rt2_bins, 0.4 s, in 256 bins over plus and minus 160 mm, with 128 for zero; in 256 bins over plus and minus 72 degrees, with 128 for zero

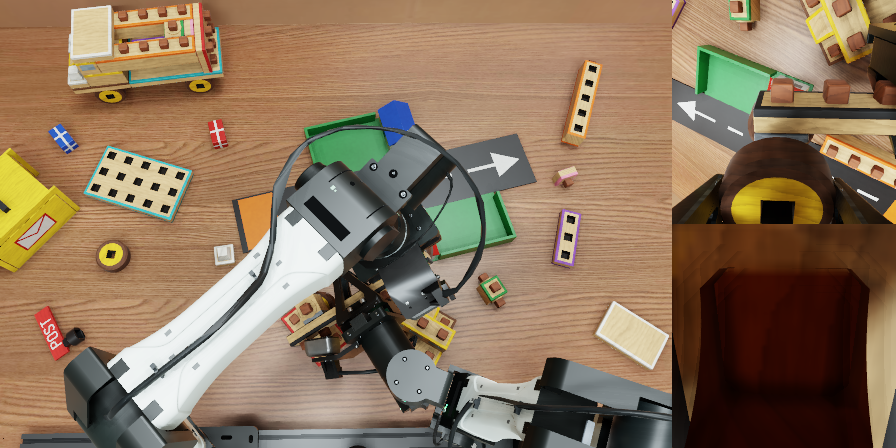R 226 21 141, 87 49 -10, -10 36 93, 27. L 243 -50 231, 15 -34 -93, -44 82 -37, 51. Camera 31 40 899, 34 -1 -94, -2 -100 0

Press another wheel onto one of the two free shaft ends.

0 128 128 128 128 128 128 255 129 128 125 128 128 128 227
